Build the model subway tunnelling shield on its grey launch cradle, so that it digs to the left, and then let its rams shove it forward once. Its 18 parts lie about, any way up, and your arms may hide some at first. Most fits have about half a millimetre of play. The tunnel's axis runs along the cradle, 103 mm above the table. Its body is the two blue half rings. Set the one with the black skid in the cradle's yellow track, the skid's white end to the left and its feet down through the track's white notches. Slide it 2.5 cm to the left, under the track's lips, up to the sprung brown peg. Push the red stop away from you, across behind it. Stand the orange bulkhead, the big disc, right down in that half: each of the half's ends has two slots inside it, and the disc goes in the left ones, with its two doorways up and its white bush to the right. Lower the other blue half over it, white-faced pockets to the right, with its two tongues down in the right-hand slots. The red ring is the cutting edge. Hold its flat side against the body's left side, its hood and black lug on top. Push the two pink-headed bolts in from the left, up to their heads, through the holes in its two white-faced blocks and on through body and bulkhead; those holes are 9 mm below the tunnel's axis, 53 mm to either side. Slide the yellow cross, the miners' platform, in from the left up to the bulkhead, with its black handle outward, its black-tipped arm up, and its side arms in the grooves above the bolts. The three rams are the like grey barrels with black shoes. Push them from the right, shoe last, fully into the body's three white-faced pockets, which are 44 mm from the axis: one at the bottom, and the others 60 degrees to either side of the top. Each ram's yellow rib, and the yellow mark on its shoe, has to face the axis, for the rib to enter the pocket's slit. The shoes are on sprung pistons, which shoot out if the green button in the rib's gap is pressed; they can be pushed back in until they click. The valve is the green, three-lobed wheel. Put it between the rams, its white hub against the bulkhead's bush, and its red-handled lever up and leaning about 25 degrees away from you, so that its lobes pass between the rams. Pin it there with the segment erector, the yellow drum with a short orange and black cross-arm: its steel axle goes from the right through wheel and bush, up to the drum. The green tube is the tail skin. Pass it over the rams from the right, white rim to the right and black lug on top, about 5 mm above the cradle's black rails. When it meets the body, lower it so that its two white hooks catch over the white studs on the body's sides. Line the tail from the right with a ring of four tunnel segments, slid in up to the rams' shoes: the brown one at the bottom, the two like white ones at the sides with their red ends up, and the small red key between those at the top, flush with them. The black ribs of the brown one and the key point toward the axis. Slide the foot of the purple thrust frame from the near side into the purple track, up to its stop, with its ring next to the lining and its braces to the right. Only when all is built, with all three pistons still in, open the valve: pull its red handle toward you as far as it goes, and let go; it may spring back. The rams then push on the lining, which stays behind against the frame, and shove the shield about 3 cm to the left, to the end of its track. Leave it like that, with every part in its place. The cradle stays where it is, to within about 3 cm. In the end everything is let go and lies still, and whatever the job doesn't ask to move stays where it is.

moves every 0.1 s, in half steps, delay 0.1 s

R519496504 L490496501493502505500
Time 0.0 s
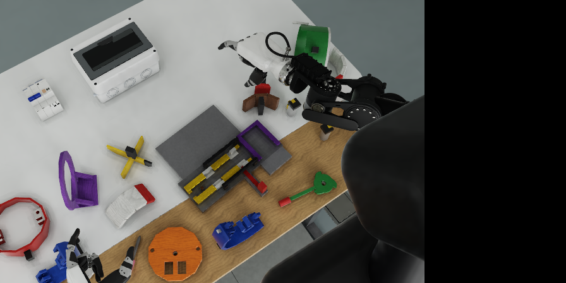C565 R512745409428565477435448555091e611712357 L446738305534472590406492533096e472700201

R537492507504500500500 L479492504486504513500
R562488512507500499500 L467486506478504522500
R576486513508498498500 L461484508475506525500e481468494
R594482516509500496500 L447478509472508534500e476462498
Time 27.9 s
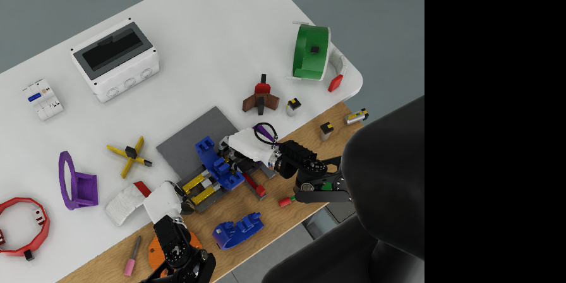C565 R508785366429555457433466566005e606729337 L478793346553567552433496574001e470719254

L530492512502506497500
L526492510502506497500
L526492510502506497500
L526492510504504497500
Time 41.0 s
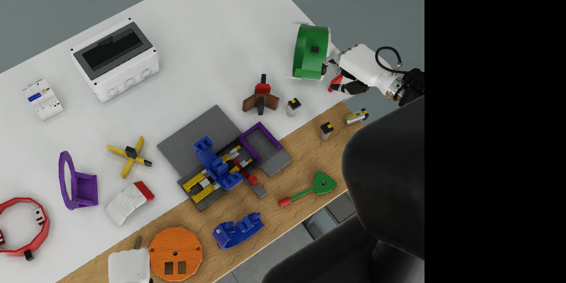C565 R568741401429568481434447553029e657697336 L463770297541590512479496598025e452684214

R559452570520502488500 L533548502496506500500
R554458563518502489500 L524542507
R546464553515502490500 L512524507
R541468546514504492500 L508508507
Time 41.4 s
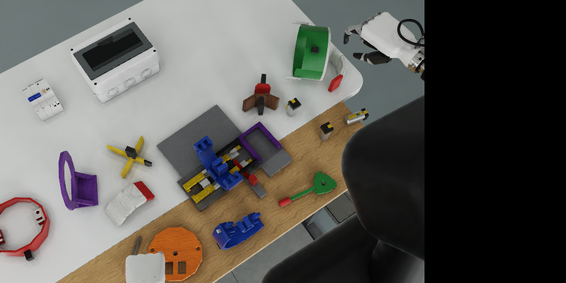C565 R580731415434575491431445546029e659688338 L468779297540591508483499599025e454692216

R522482526507502495500 L504500505
R509494509 L503500504
L503498504
L503498504
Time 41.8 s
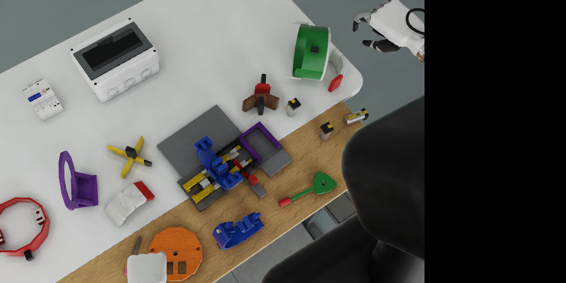C565 R583728419437577495430445545029e659685338 L469780297540591508483499599025e454693217

L503500504
hold
hold
hold
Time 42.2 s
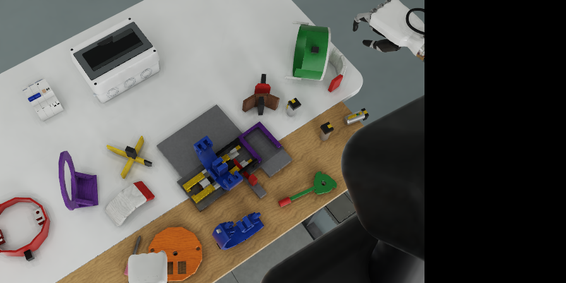C565 R584728419437577495430445545029e659685338 L469780298541591508483499599025e454694217

hold
L502512501
L504526500
L509534500
L511534501
L511528501
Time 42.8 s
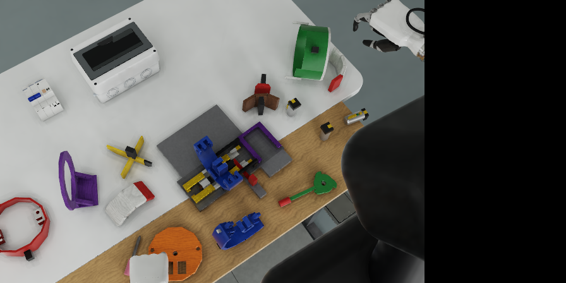C565 R584728419437577495429445545029e659685338 L469785298540591508483499599025e456697218

L509522500
L505512498e496502511
L503504499e493498508
L493498505
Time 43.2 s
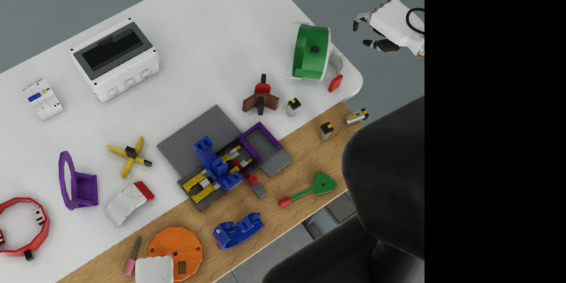C565 R584728419437577495430445545029e659685338 L472788298542591508483499599025e456699219

L494500499
L497502496
L497502496
L497500496
hold
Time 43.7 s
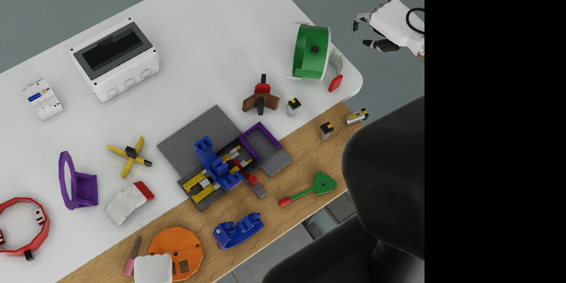C565 R584728419437577495430445545029e659685338 L471788298541591508483499599025e456699220

hold
hold
L501500498500500500472
L501500498500500500472
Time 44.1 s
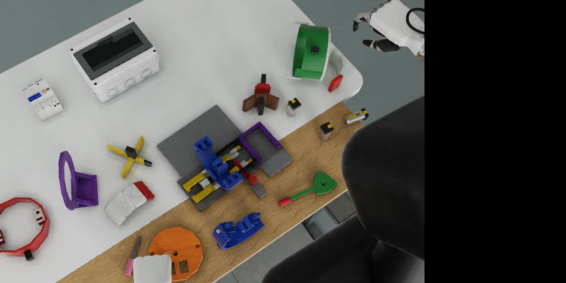C565 R584728419437577495430445545029e659685338 L471788298541591508483499599019e456699220

L500500500500500500491
L500500500500500500491
L500500500500500500491
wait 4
L500490500
L500480500
L499476502
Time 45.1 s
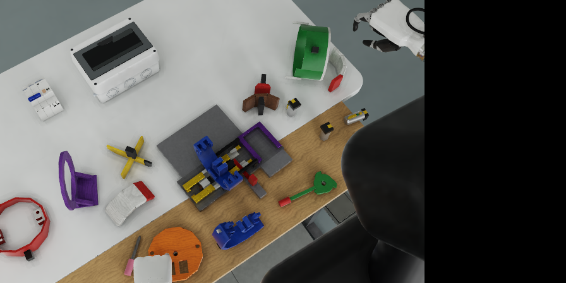C565 R584728419437577495430445545029e659685338 L471787298541591508483499599013e456698219

L497474501
L499474502
L497474501
L497484501
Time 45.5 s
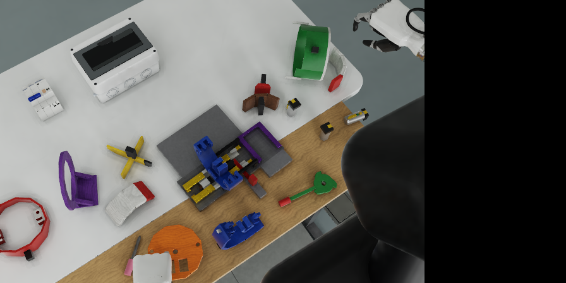C565 R584728419437577495430445545029e659685338 L471782298541591508483499599013e454695218

L496494503
hold
hold
L498498503
L498498503
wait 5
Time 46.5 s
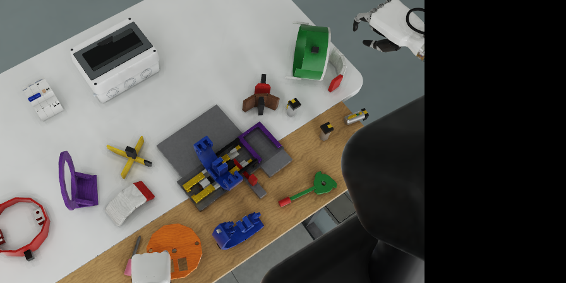C565 R584728419437577495430445545029e659685338 L471781298541591508483499599013e454694218

L501478503
L503458504503500499491
L505444519501490487491
L509444525497480473491
L516446541495472463491
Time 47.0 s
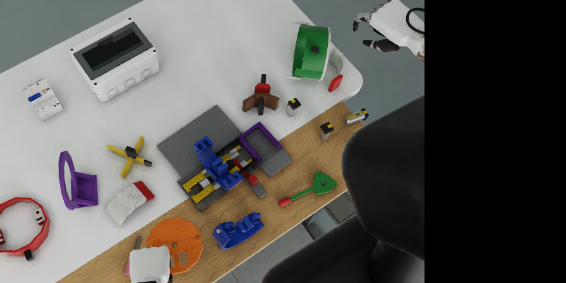C565 R584728419437577495430445545029e659685338 L472773300547588510477501597013e452691218

L521456544492468457491
L526460551490464453491
L530462553489462450491
L532458557489462450491
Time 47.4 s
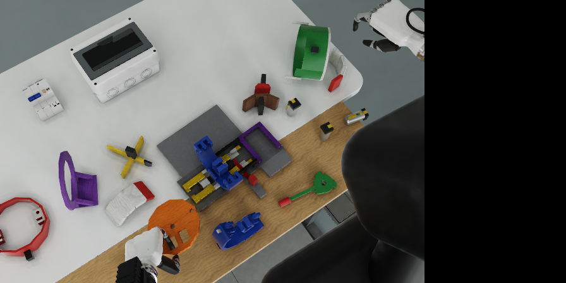C565 R584728419437577495430445545029e659685338 L476766308569570520456519588013e452692221

L531458559487462449491
L534454562487464449491
L536454566489464450491
L539450570489462450491
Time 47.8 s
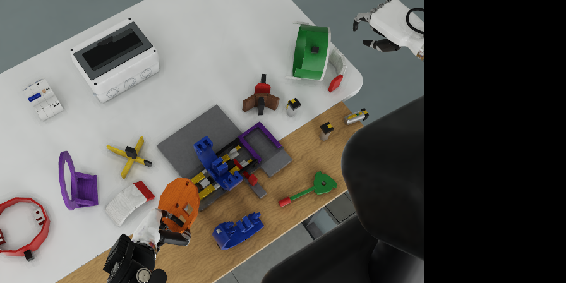C565 R584728419437577495430445545029e659685338 L483758318582544536445546570013e451697229

L536444575489462450491e461456581
L520436582489462457491
L521438581487462458491
L530450569482462455491e490474570
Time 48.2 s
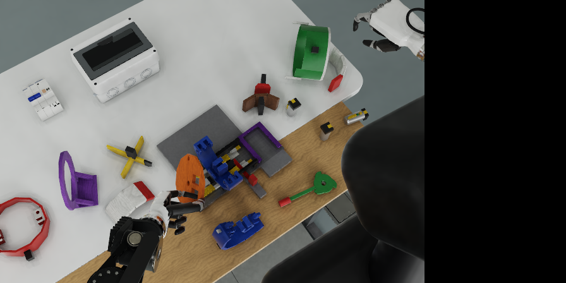C565 R584728419437577495430445545029e659685338 L493749330580518557450573547013e447692242

L526452568480464454491
L524454564479466456491
L525462553476468457491
L523468545479472460491
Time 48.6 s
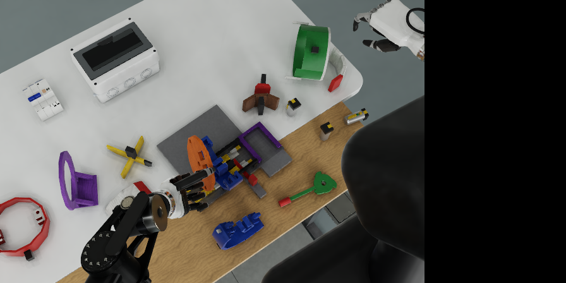C565 R584728419437577495430445545029e659685338 L500740341566504575470593521013e446689254

L520472541481476464491
L519484536481480469491e508498534
L518490533483482472491
L510508526490486481491
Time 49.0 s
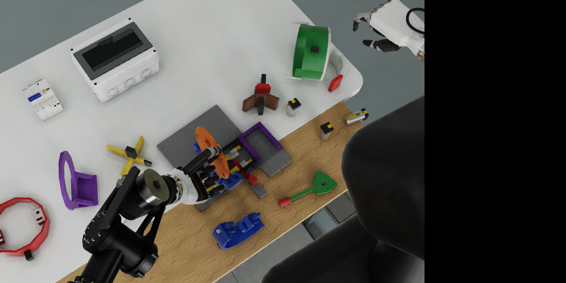C565 R584728419437577495430445545029e659685338 L505735349552501585492600503013e448690261

L509526517494490485491
L506524506495496493491e503498511
L506510501e497486510
L497494505
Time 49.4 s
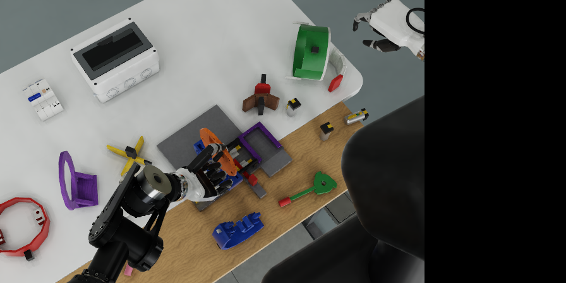C565 R584728419437577495430445545029e659685338 L507738351548501588501600498013e450691264

L495498502
hold
hold
hold
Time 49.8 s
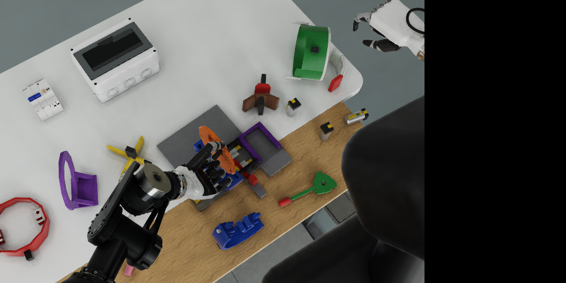C565 R584728419437577495430445545029e659685338 L507737352547501588500600499013e449690264

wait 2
L499508502
L497516501498498499491
L497522501
L499524497497498501491e497482510
L499524497e495476513
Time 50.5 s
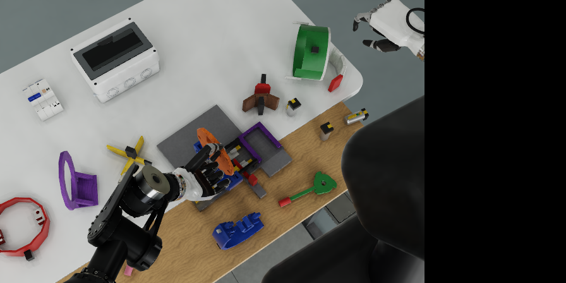C565 R584728419437577495430445545029e659685338 L506741351547502588501600498013e450691264

L492510507500498504491
L493510505
L499512502
L502512501e499484513
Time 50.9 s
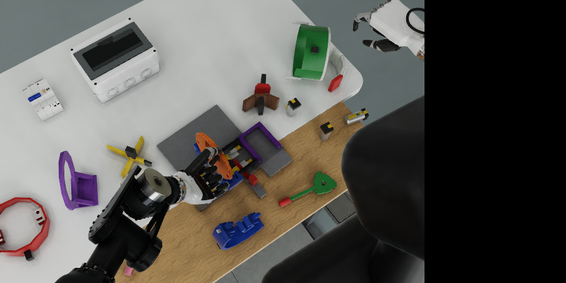C565 R584728419437577495430445545029e659685338 L505744352546503589499600497013e449688266

L504514500e498480515
L497508505
L496506507
L498508503
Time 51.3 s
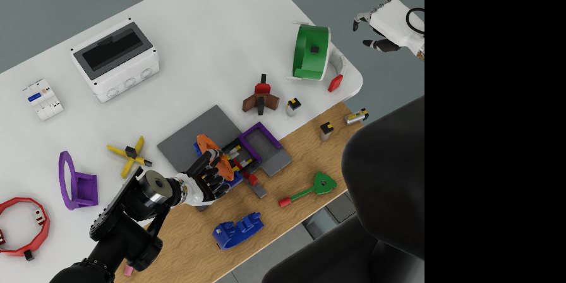C565 R584728419437577495430445545029e659685338 L506746352546503589500600497013e449686268

L497506501
hold
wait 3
L500508500
L500512500
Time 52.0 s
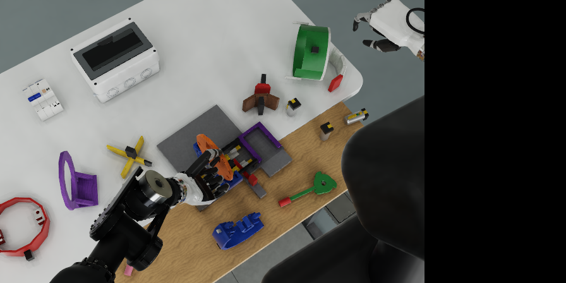C565 R584728419437577495430445545029e659685338 L506747352546503589499600497013e449686268

L500514500498500499491
L500514500
L501514498e502490513
L501516498499502497491e502488513
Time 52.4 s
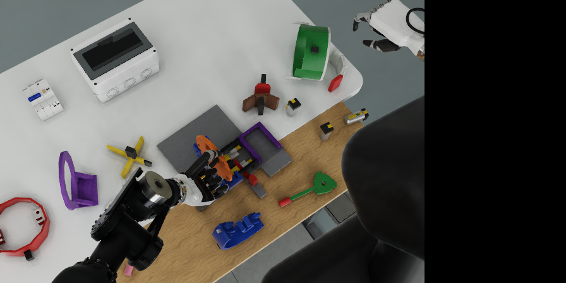C565 R584728419437577495430445545029e659685338 L506749352546504589500600496013e450687269

L499502506
L501498503
hold
hold
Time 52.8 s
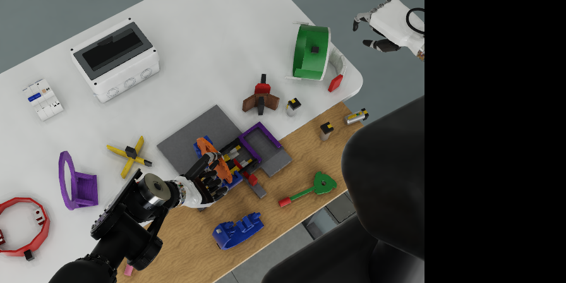C565 R584728419437577495430445545029e659685338 L505751352546503589501600496013e450686270

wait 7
L500504500499500502491
L498508499
L500510500
L502510501
L502510501
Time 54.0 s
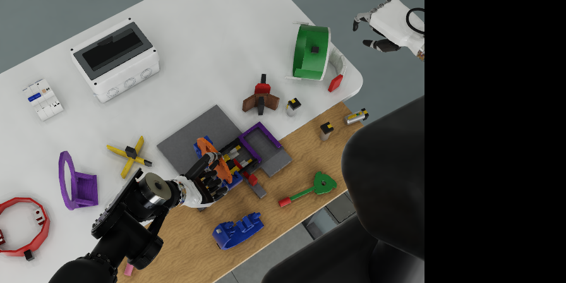C565 R584728419437577495430445545029e659685338 L505751352546504589500600496013e450686271

L502510501
L500510500e501492510
L497512501e501490510
L497506501
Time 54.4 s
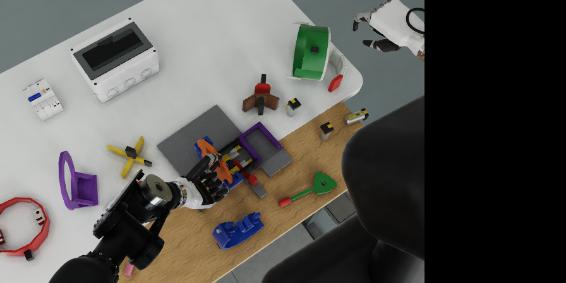C565 R584728419437577495430445545029e659685338 L505753352546504589500600496013e451686271

L498506499
L499508497
L501510498
L501512498
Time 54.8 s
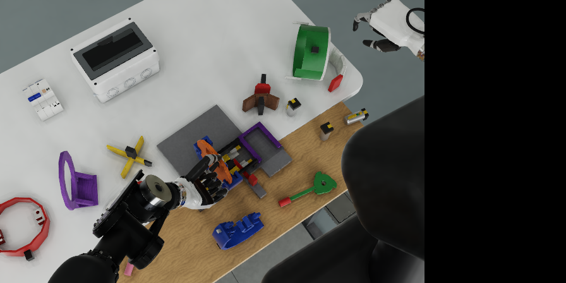C565 R584728419437577495430445545029e659685338 L505754352546504589500600496013e451685272

L502512501
L502508501
L500504500e502492508
Le501490507
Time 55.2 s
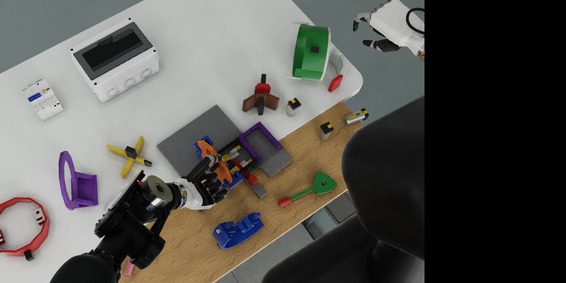C565 R584728419437577495430445545029e659685338 L506755352546504589500600496013e451686272

hold
hold
hold
hold
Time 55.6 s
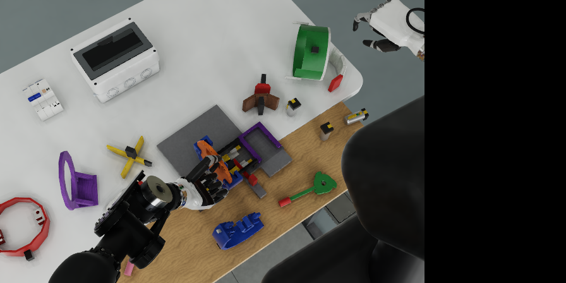C565 R584728419437577495430445545029e659685338 L506755352546504589500600496013e451685273

hold
hold
hold
hold
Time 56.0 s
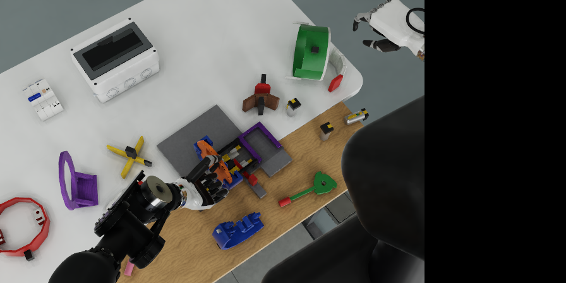C565 R584728419437577495430445545030e659685338 L506755352546504589500600496013e451685273

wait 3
L500502500500498500521
L500502500500500500521
L500502500500500500514
L503496504
L503496502
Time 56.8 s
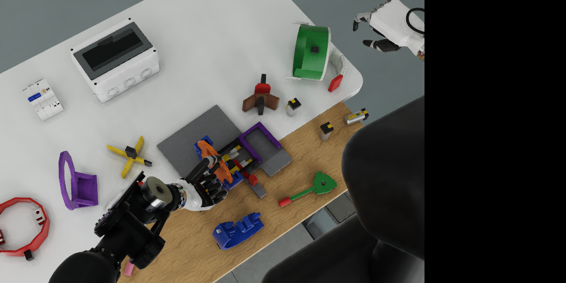C565 R584728419437577495430445545030e659685338 L505756352546504589499600495025e451685273

L502496501
hold
hold
hold
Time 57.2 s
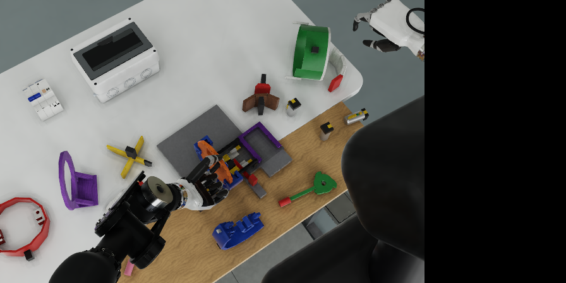C565 R584728419437577495430445545030e659685338 L506756352546504589500600496025e451685273

hold
L478500494500500500505
L458500488500500500505
L436506475499502506500
L427508466500504512500
L438514459507516529500
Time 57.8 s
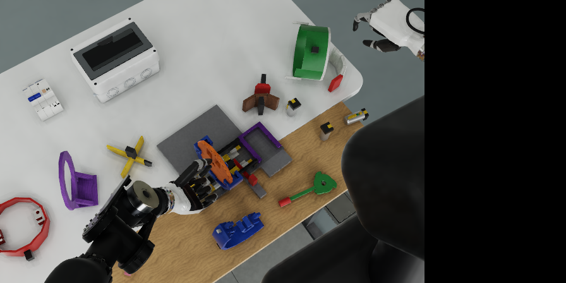C565 R584728419437577495430445545030e659685338 L498756349548504588498600496027e449683270

L459518454513526542500
L481516457517532546500
L487516458519534547500
L489518455521536548500
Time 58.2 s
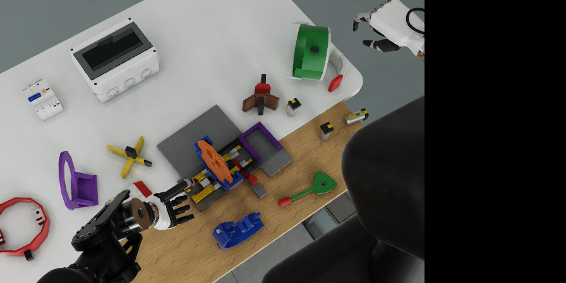C565 R584728419437577495430445545030e659685338 L490762339562512578470595509027e446678266

L488520452521534548500
L491524447520532550500
L493528443520534550500
L501528445519536547500
